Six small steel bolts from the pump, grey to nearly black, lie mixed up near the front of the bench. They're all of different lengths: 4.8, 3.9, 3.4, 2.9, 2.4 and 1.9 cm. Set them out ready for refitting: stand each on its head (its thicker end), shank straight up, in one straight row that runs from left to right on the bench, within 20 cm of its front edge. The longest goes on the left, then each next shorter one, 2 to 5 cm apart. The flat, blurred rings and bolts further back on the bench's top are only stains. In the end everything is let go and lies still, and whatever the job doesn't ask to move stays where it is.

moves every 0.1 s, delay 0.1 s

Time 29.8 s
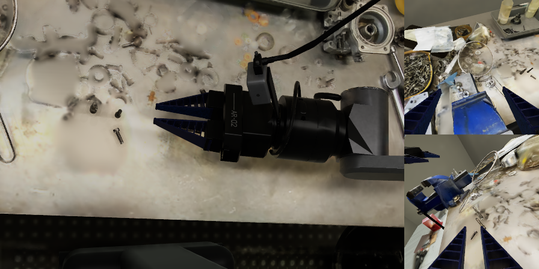C573 R531664273402514515520557580025e654610255 L449625268527558577594502465103e455584154

R508500497483509502500
R508500497484509502500
R507500498483509502500
R507501497483509502500
R507501498484509502500
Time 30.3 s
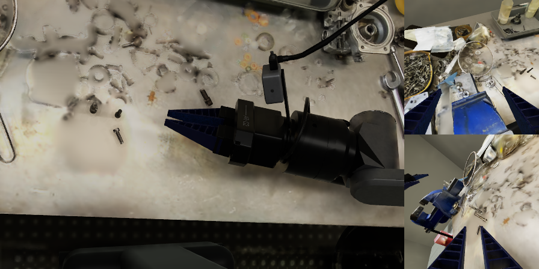C573 R535665272405518526530579554025e659613247 L449625268527558577594502465103e455584154

R508501498484509502500
R507501498483509502500
R507502498483509501500
R507502498484510501500
R507501498484510502500
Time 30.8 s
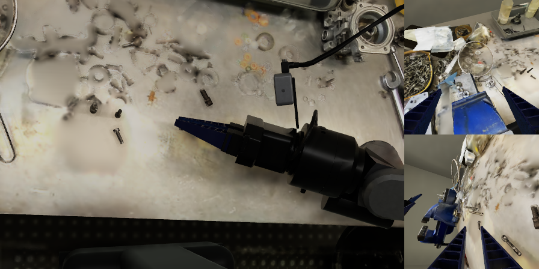C573 R539666272410525536535591521025e663615239 L449625268527558577594502465103e455584154

R506503497483509501500
R506503498484508501500
R506503498484508501500
R506505498484509500500
R505504498485508500500
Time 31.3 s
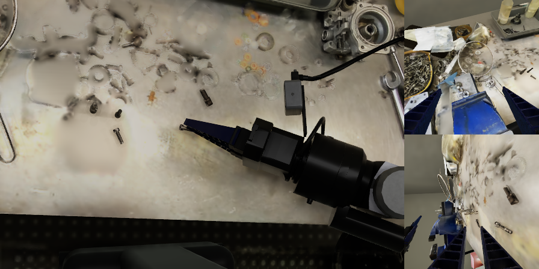C573 R543668271417536542534593486025e664612241 L449625268527558577594502465103e455584154

R503502498491505500500
R502502500491506500500
R503503499486508500500
R501502499484508500500
R501501499484509500500
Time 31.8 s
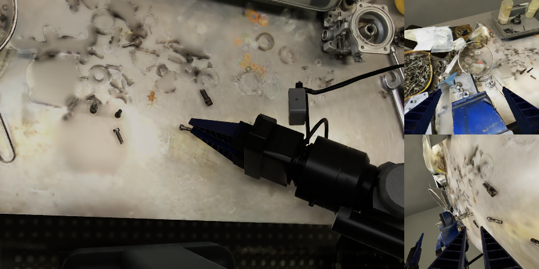C573 R545670271423547543530586459025e663609245 L449625268527558577594502465103e455584154

R501501499484509499500
R500501498484508499500
R499500500485508499500
R500501499484509498500
R500500499485509498500
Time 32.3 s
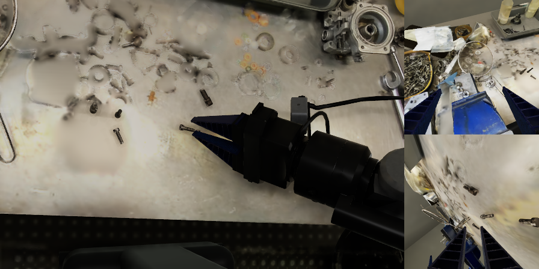C573 R546672270432562539522568430025e660604252 L449625268527558577594502465103e455584154

R500500500485509498500
R500501500485509497500
R499500501486509496500
R499500501486510496500
R499500502486510496500
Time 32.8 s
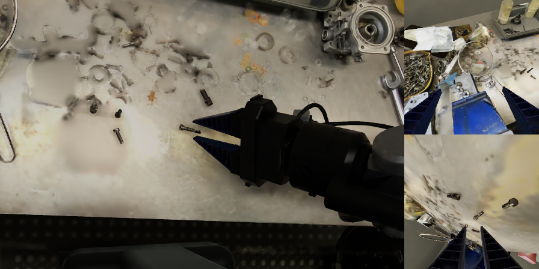C573 R547673269443576530511543410025e654599260 L449625268527558577594502465103e455584154

R500501502486510495500
R500501503487510495500
R500501503487510495500
R500501503487511494500
R500501504488511493500
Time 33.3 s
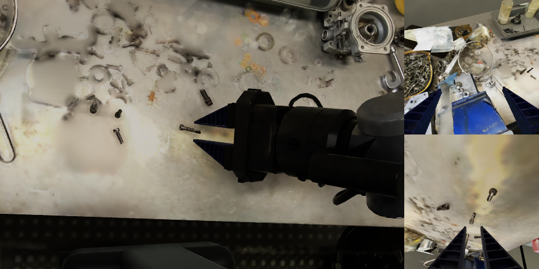C573 R548675269456588517495516401025e647594267 L449625268527558577594502465103e455584154

R500502503488511493500
R500502503490511494500
R499501503491511495500
R499500502495506497500
R499499503
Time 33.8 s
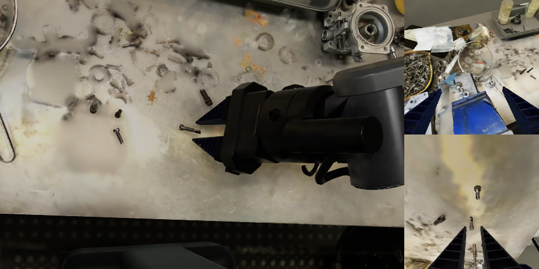C573 R549676269467594507478499402025e640592271 L449625268527558577594502465103e455584154

R500500501
hold
R500501501
R500503501
R500504501
R501504500
R501504499
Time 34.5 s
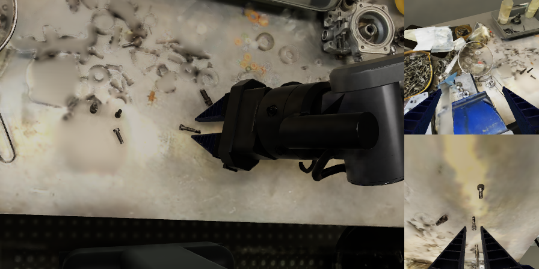C573 R549677270467594507478500402025e640592271 L449625268527558577594502465103e455584154

R500504499
R500504499
R500504500
R501505499
R500505499
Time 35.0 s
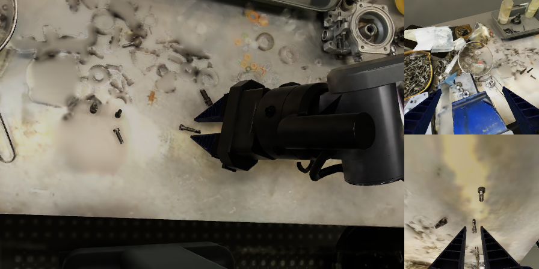C573 R549678270467594508478500402025e639593271 L449625268527558577594502465103e455584154

R500504499
R500504500
R501503499500499500475
R501502499500499500475
R501501499500500500488
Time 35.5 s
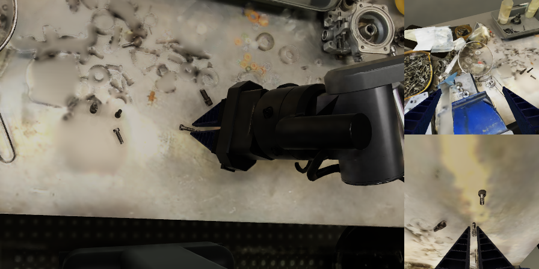C573 R548680270467594507479500402006e639594271 L449625268527558577594502465103e455584154

R501501500500500500495
R501501500500500500495
R501501500500500500495
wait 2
R500492500503496500495
R500483501507491500495
R496485502510486501495
